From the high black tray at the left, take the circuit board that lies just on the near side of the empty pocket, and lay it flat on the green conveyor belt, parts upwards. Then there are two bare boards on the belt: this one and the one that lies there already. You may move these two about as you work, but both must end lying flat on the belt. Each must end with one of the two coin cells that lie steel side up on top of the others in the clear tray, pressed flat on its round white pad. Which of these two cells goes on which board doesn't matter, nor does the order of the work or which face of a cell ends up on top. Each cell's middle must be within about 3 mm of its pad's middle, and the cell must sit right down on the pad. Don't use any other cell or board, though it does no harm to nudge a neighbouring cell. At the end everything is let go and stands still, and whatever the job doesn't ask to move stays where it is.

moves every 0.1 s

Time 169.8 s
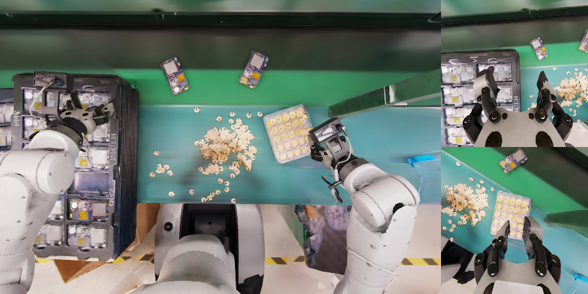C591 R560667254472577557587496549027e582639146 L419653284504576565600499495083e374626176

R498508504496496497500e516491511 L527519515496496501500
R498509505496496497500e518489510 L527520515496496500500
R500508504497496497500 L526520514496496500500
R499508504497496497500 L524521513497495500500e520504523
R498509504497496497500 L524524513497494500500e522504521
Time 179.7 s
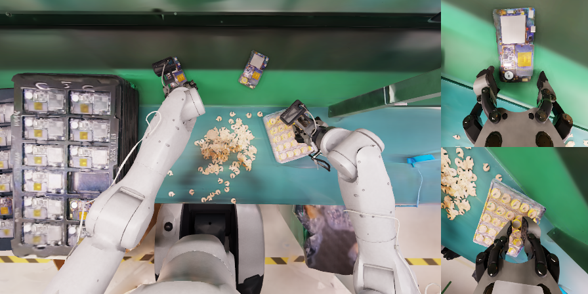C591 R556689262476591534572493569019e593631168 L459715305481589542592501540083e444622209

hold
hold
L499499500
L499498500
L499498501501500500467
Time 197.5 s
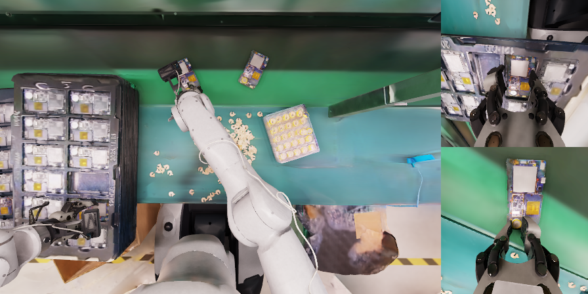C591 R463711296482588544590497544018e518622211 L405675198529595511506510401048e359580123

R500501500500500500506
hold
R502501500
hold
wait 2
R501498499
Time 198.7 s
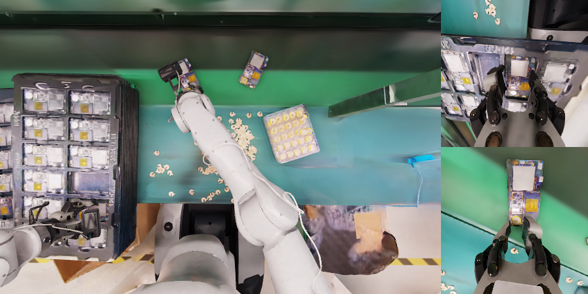C591 R464708295482588544590496544018e523625210 L405675198529595511506510401048e359580123

R499499500500500501476
R499499500500500501487
hold
hold
hold
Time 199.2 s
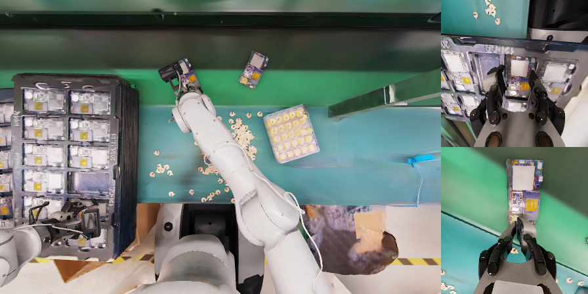C591 R464708295482588544590497544000e523626210 L405675198529595511506510401048e359580123

R498502500
R499504500
R500504500
R500502501
hold
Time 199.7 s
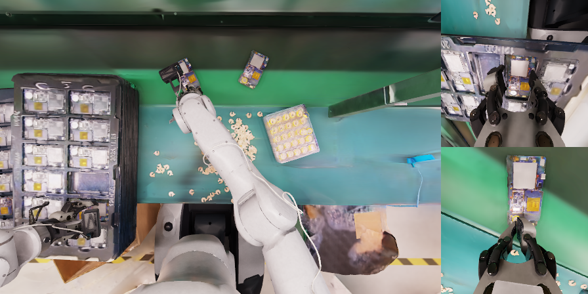C591 R464710294482588543590497544000e522625210 L405675198529595511506510401048e359580123

R500501501
R500502500
R500502499
R501503499
R501503499
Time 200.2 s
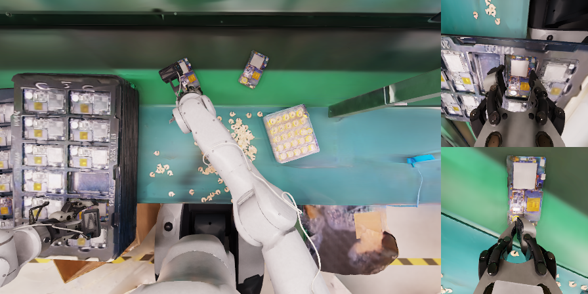C591 R463710295481588544590497544000e522625210 L405675198529595511506510401048e359580123

R501504498
R501505498
R500500500
hold
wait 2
R500496499
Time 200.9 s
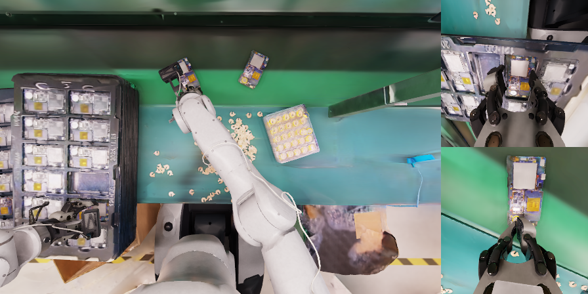C591 R463710294481588544590497544000e522625210 L405675198529595511506510401048e359580123

R500492499
R501485500501500500526
R502480501501500500526
R501487501501500500519
R501496501
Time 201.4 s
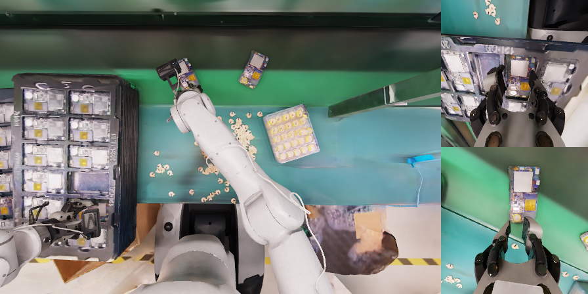C591 R463703295481588544590498544025e526627210 L405675198529595511506510401048e359580123

hold
hold
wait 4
L498502499500501501500
L497504499499502502500
L497504498498503503500
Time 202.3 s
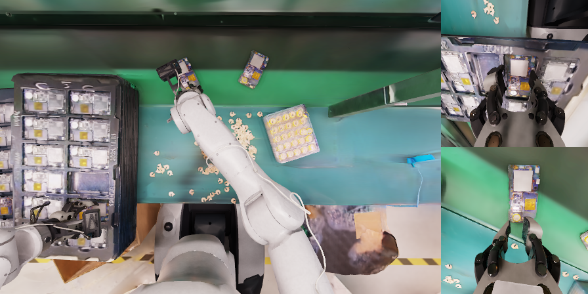C591 R463704294481588544590497544025e527628210 L405676198528596510504509401048e359580124

L497503499499502502500
L498504499499502502500
L497505498498502503500
L496505499498502503500
L497503500
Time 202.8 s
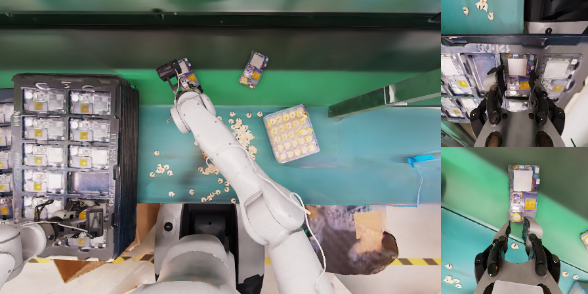C591 R463704294481588544590497544025e527628210 L403678197524597506499507400048e357579128

L498504500499500501500
L499505500499500502500
L499506500
L499504500
L498503500
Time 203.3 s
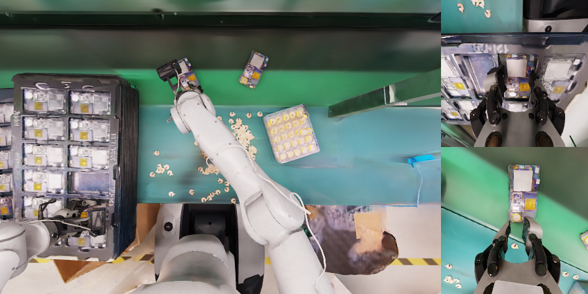C591 R463704294481588544590497544025e527628210 L403680196522597505499505400048e356579130

L499502501
L499502501
L499502501
L499502501
L499502501
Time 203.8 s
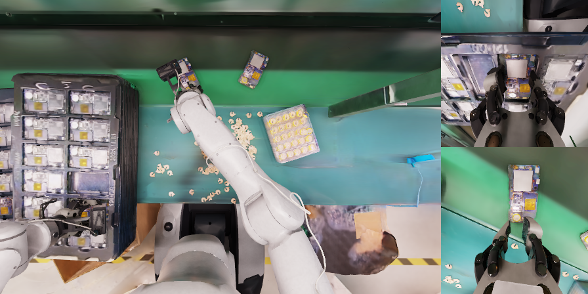C591 R463704294481588544590497544025e527628210 L403681197522597505499505400048e356579131

L499502501
L500500500
hold
L500499500
hold
L500500500500500500476
L499500500500500500476
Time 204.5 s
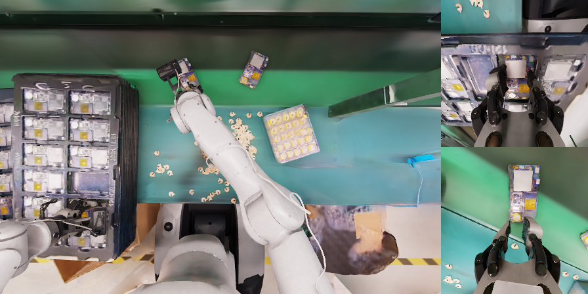C591 R463704294481588544590497544025e527628210 L403681196522597505499505400039e356579131

L499500501500500500484
L499499501500500500488
L499499500500500500488
L499499501500500500488
L499496500
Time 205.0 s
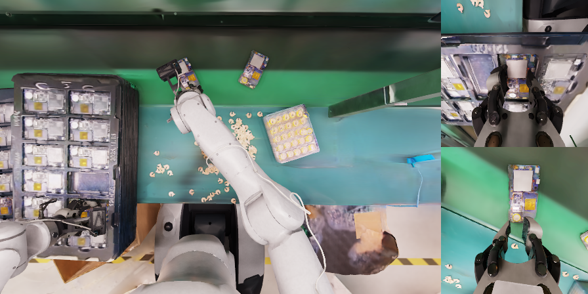C591 R463704294481588544590497544025e527628210 L403680196522597505498505400037e356579130

L499493500
L499487501501499499490
L500484501501499497490
L500489501
L499496501
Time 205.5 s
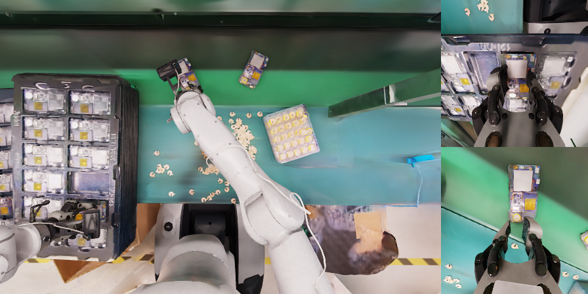C591 R463704294481588544590497544025e527628210 L403675197524597506499506400037e358579126

hold
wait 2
R506496498500499500500 L499494504501497498490
R512493496500498500500 L498488508501495496490
R522490494500497500500 L497486512502489494490
R528488491499496500500 L495488515502484493490
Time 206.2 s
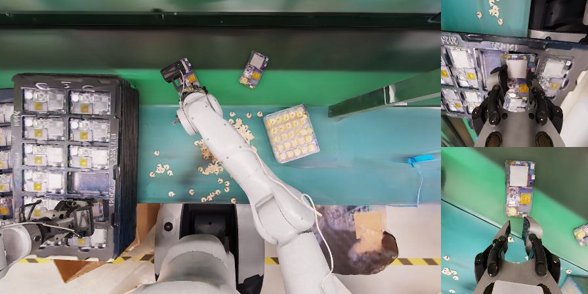C591 R469700292480588543588497547025e535631208 L404670200531594510511507401037e359579124

R531486491500496500500 L494490515503482493490
R531486491500497499500 L494491516504482493490
R530486490500497499500 L494491515504482493490
R530487491500496500500 L494491515504482493490
R532489491500496500500 L496491517504482493490e511513486
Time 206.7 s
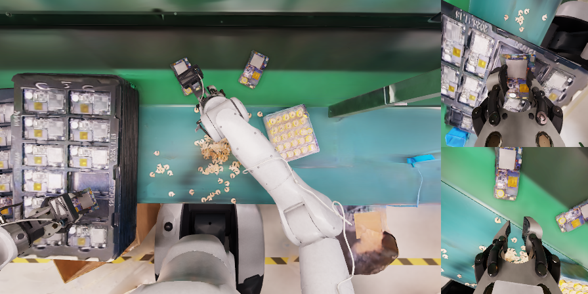C591 R483693287478589541585497553025e552634204 L402665209538589527543509410037e363580117

R533490490500496500500 L497492518504482494490e511516488
R533491490500496500500 L501492521504482494490
R534492490500496499500 L504492521504482494490
R534494490500496499500 L508493524504483494490
R533495490500496499500e525500484 L510493526504483494490e504522501
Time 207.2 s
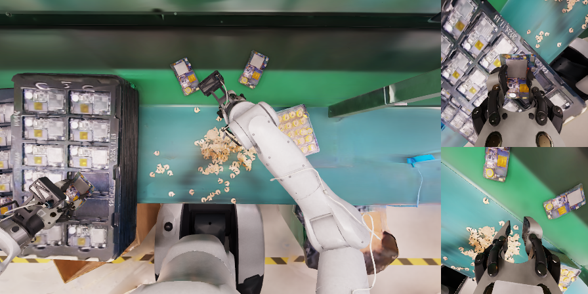C591 R499689281475589538580497560025e567634198 L402661222534582546571509430037e366586115

R534496490500496499500e524500484 L514493529504483494490e500525507
R532496489500496500500 L517493533505483493490
R522498493 L513496520503491496490
R519499495500498500500 L514497520501493497490
R519498494500497500500 L516497528502489496490
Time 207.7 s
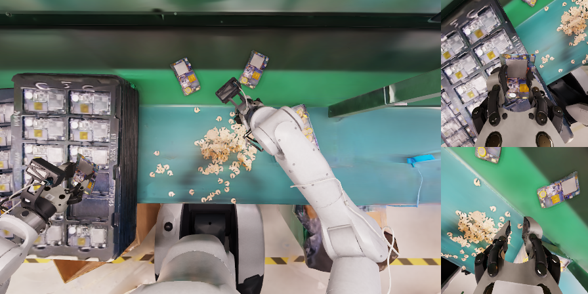C591 R511688276473589536576497565025e577633193 L407658237527577558587506451037e363594122

R522498494500498499500 L519496528503490496490
R522498494500497500500 L521498527502491496490
R521497493500497500500 L523499529501491496490
R524498494500498499500 L523499529501491497490e487511546
R522498493500497500500 L523500528501491498490e491513549
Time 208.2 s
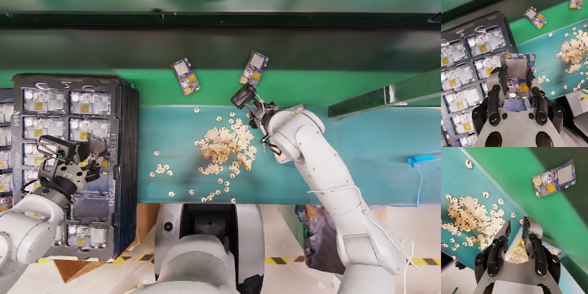C591 R522687273472590535573496569025e584630188 L416657251520574565595501469037e357599141

R523498493500497500500 L525501529501492498490
R523498493500497499500 L525502528501493499490
R523498493500497499500 L526503527500494499490
R523498493500497500500 L531505525498494499490
R523498493500497500500 L530505525498494499490
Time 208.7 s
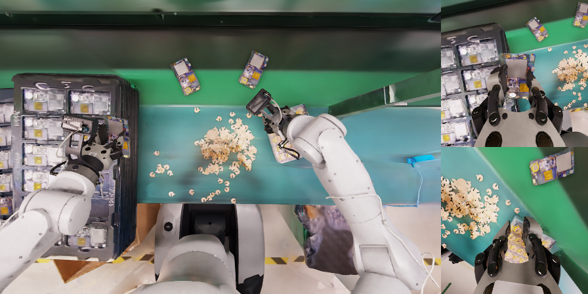C591 R533687269470590532568496573025e592626183 L428660264512575565599500483037e362614162

R523498493500497499500 L531508523497495499490
R523498493 L530512520496495499490
R522498494500498500500 L530514518495496499490e535530529
R522499493500497500500 L527519515494495500490e536527524
R523499493500497499500 L525524512493494500490
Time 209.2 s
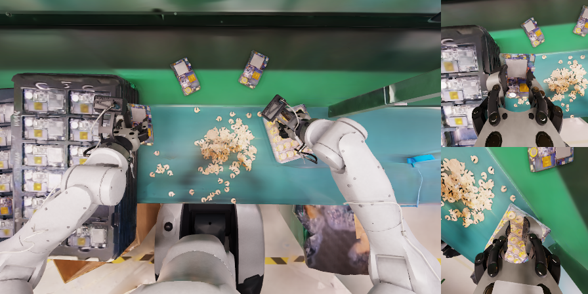C591 R543686265469590531564496576025e598621179 L441668273506580559600498493037e378629177

R523499493500497499500e509494489 L523526510493495500490
R523499493e508494488 L518529507492495500490
R523501493500498500500 L515533504491494500490
R523501492500497500500 L513533502492494501490e531515505
R524502493 L511534501491494501490e532515503
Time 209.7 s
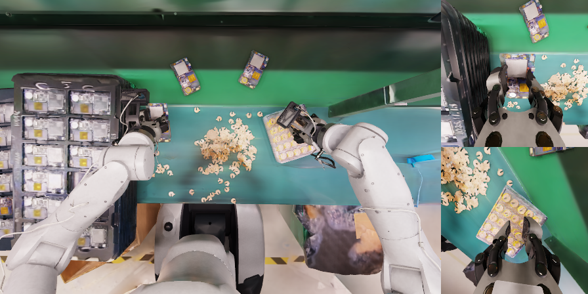C591 R553686261468590529560496580025e602618174 L448682275501587550600498502036e390635184

R525503493500498499500 L510537499490494500490
R523503493 L507535500490494501490
R515502496 L504520501495496501490
R514503496500499500500 L503517501494496501490e519505503
R514504495 L502519501493495501490e522505504
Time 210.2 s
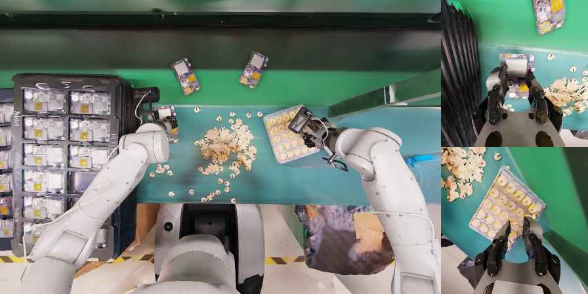C591 R562687258467590528558495582025e605613171 L451698275496593536599500511036e402638187

R517504496 L503520499492494500490
R514504496499499499500 L501516500494495501490
R511503497 L500512501495496501490
R506501499 L500506501497498501490
R506501499 L500505501498499501490e511502500
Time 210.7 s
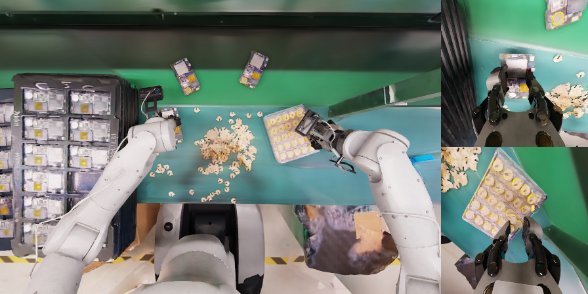C591 R567689256468591527557495582025e606612170 L451705274493596527598503517036e408639190

R507501499 L500506501497498501490e512503499
R508502499 L501508498496497500490
R507502499 L500506500497498500490
R506501498500499500500 L499505501498498500490
R506501498 L499505501498498501490
